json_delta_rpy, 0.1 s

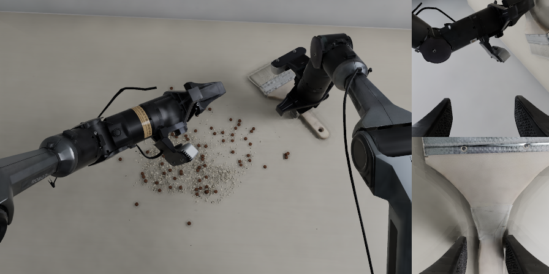R 479 -207 17, 3 4 -100, 59 -81 -1, 34. L 381 1 212, 57 -78 -24, 20 42 -89, 55. Camera -9 -11 835, 44 2 -90, 5 -100 0

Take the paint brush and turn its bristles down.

{"right": {"position": {"x": -0.4, "y": -0.3, "z": 0.4}, "rotation": {"roll": 0.0, "pitch": 0.1, "yaw": -0.1}}}
